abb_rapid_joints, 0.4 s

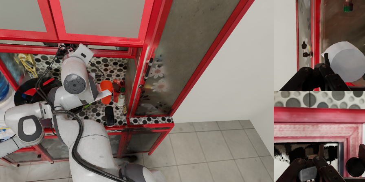R joints -71 -35 91 -108 22 177 13, 666 134 564, 94 16 -31, -17 99 1, 53. L joints -83 -82 88 -153 15 167 70, 508 84 336, 37 -91 -19, 92 38 -1, 43. Camera -2 -12 1095, 59 -21 -78, -13 -98 17
T_ROB_R: MoveAbsJ [-70.9,-34.7,91.4,-107.9,22.4,177.5,13.0], vmax, fine, tool0;
T_ROB_R: g_MoveTo 53.3;
T_ROB_L: MoveAbsJ [-83.1,-82.4,88.2,-152.8,14.7,166.5,70.1], vmax, fine, tool0;
T_ROB_L: g_MoveTo 43.3;

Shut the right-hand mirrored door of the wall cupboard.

T_ROB_R: MoveAbsJ [-74.1,-40.8,92.1,-103.3,23.6,176.8,16.6], vmax, fine, tool0;
T_ROB_R: g_MoveTo 53.6;
T_ROB_L: MoveAbsJ [-83.2,-81.8,88.0,-152.8,14.0,166.6,70.6], vmax, fine, tool0;
T_ROB_L: g_MoveTo 4.3;
